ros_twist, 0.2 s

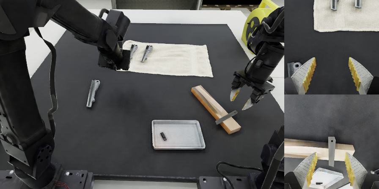R 261 -276 66, -15 22 -96, -83 -55 1, 41. L 409 132 91, 60 -1 -80, -8 -100 -5, 50. Camera -185 19 509, 73 3 -69, 4 -100 0

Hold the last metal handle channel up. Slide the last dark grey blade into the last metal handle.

right_twist: {linear: {x: 0.000, y: 0.000, z: 0.000}, angular: {x: 0.00, y: 0.00, z: 0.00}}
right_gripper: {position: 0.040}
left_twist: {linear: {x: -0.167, y: 0.152, z: -0.100}, angular: {x: -0.02, y: 0.03, z: 0.20}}
left_gripper: {position: 0.050}
